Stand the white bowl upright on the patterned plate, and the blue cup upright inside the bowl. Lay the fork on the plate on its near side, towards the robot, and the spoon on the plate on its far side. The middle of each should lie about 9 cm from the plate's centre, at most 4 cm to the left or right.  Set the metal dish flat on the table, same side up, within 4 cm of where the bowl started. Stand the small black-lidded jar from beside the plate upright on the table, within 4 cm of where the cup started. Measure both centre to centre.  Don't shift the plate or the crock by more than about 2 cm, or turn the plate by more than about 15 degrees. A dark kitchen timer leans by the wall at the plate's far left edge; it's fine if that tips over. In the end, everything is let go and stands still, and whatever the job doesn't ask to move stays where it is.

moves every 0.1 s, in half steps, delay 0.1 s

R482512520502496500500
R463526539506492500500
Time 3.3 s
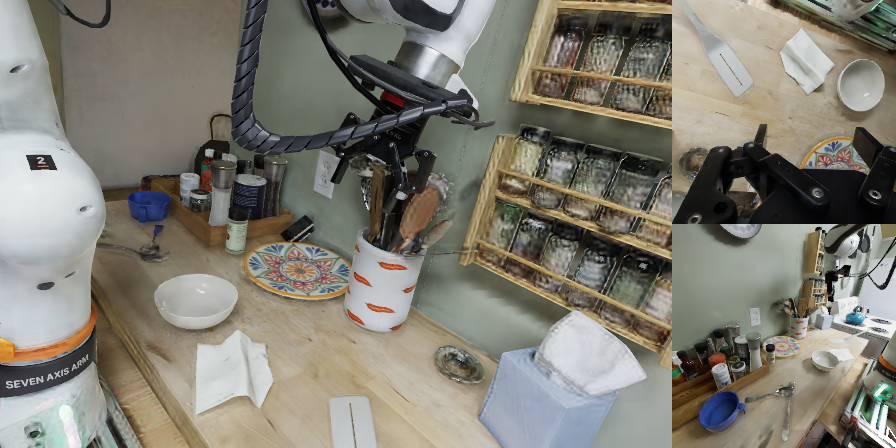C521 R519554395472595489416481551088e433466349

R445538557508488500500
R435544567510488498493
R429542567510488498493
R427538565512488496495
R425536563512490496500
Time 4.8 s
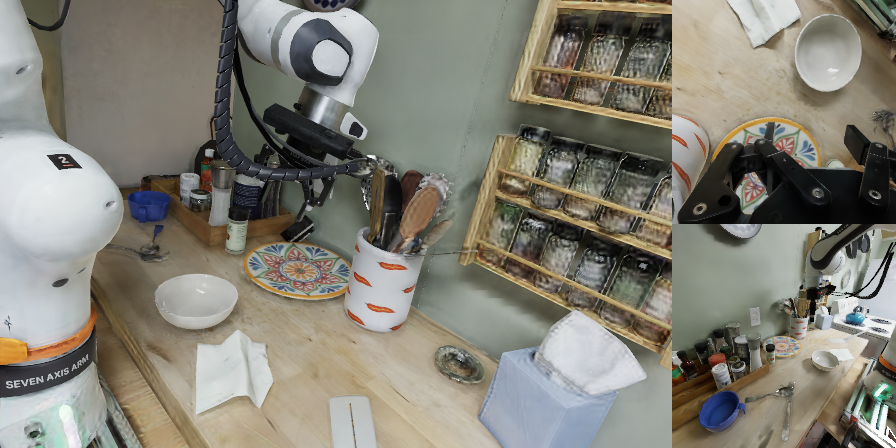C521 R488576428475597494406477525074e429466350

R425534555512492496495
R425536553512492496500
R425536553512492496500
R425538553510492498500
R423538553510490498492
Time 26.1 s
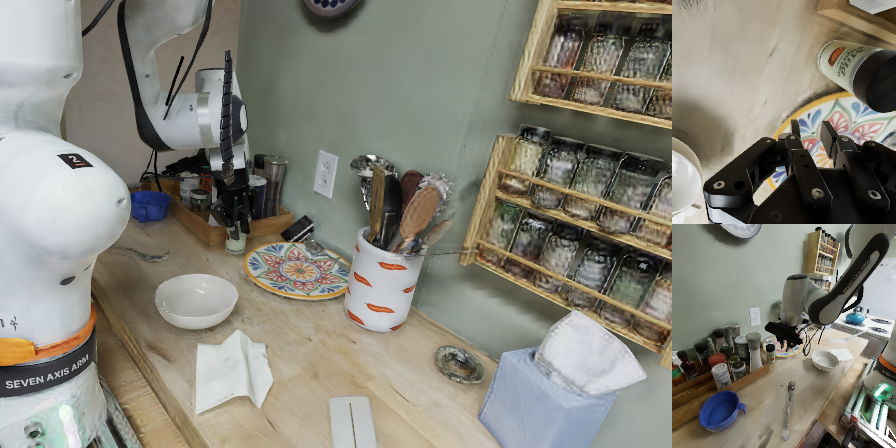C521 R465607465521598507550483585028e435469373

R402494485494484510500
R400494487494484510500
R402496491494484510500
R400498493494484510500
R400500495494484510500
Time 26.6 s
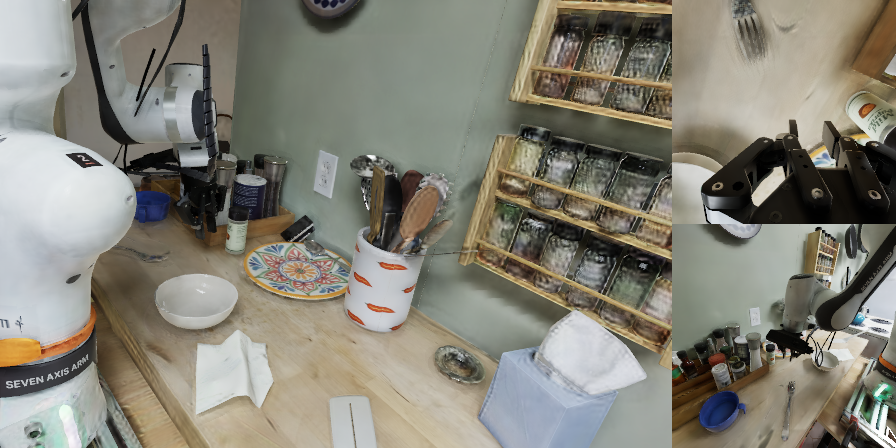C521 R445608461514599505542489590032e430468370

R400500495494484510500
R398502497494484510505
R398502499494484510505
R396504501494484512500
R398508503494484512500
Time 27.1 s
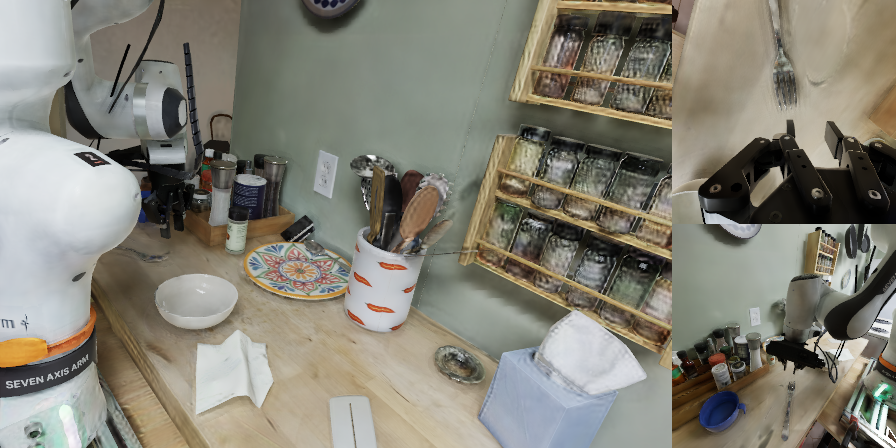C521 R427610459509600504534493594037e427468369

R404510505494484512500
R412512507494486512500
R424512509494488512500
R438510515496490510500
R446508519496492510500
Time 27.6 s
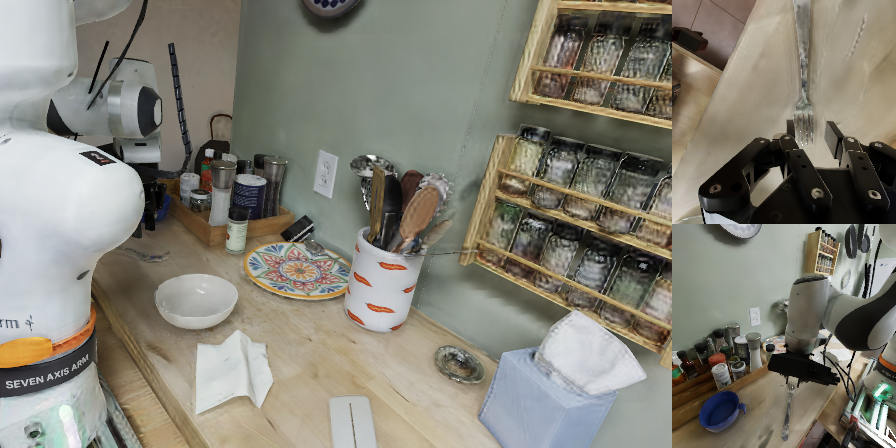C521 R413612457505600502526497597037e425468370

R450506523496494510500
R452506523498494510500
R452504523498494510500
R454504523498494508500
R454504525498494508500
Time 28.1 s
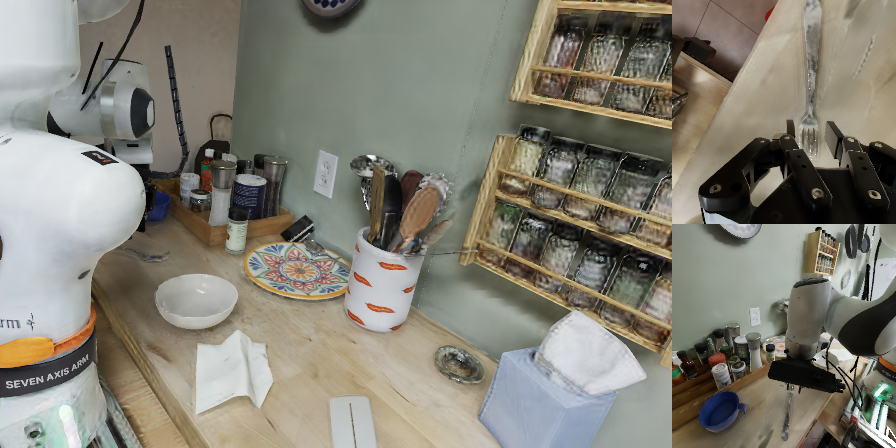C521 R409613456504600501523498597037e425469371

R454504525498494510500
R458504525498496508500
R464502523498498508500
R470502524498498508500
R472500524498498508500
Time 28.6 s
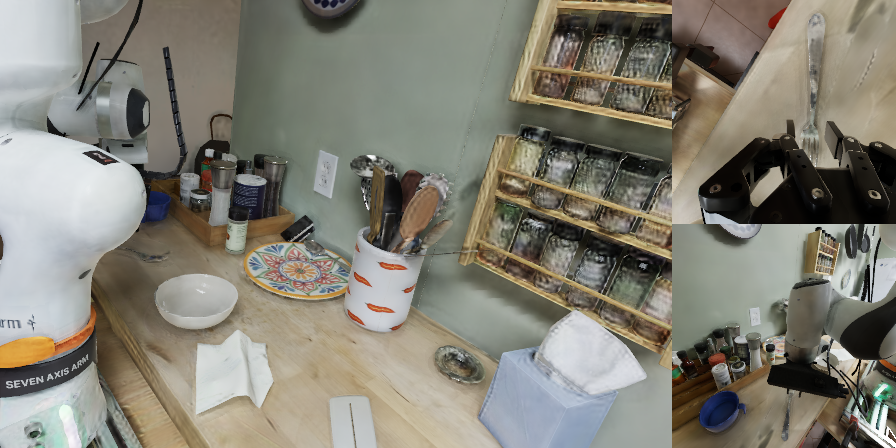C521 R406613456503600501521499598037e425469373

R474500524500498508500
R474500524500498508500
R478500520498498506500
R484502514
R492502508
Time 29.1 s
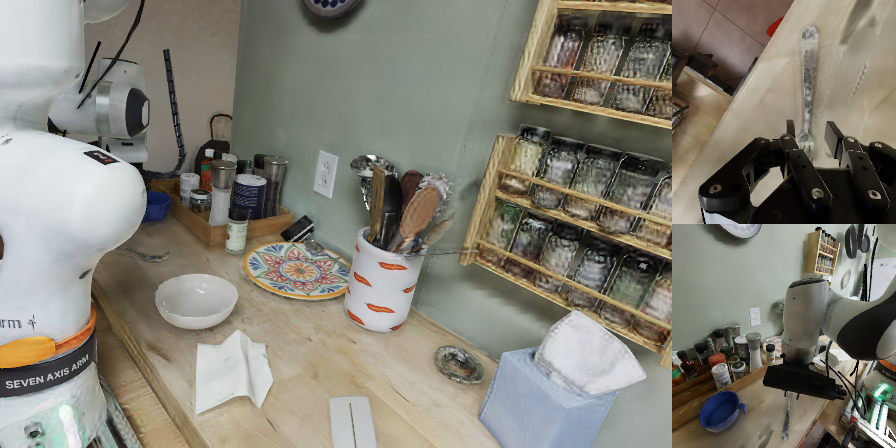C521 R403613459500600501521499598037e425469374

hold
R502500496
R504498494
R504496496
R504496496
